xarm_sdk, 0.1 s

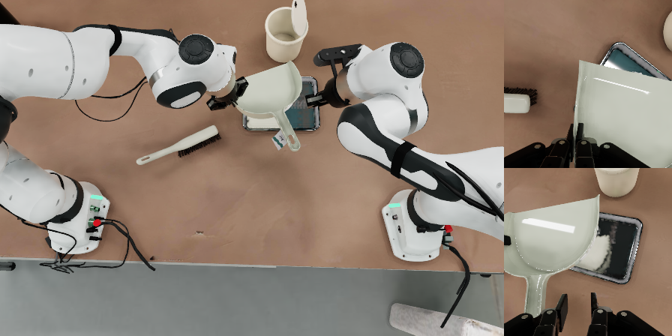R 248 -182 275, 22 28 -93, 33 -92 -20, 30. L 289 43 182, 13 -19 -97, 54 -81 23, 6. Camera -190 -8 1175, 27 -1 -96, 2 -100 1
right.set_servo_cartesian([248.0, -182.0, 275.5, -167.9, -17.0, 15.8])
right.set_gripper_position(285)
left.set_servo_cartesian([288.8, 42.6, 181.5, 166.8, -0.1, 33.9])
left.set_gripper_position(54)

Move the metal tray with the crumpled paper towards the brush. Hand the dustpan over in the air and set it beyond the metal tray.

right.set_servo_cartesian([224.9, -148.2, 277.4, -174.6, -18.5, 18.8])
right.set_gripper_position(286)
left.set_servo_cartesian([288.7, 42.8, 181.5, 166.8, 0.0, 33.8])
left.set_gripper_position(3)
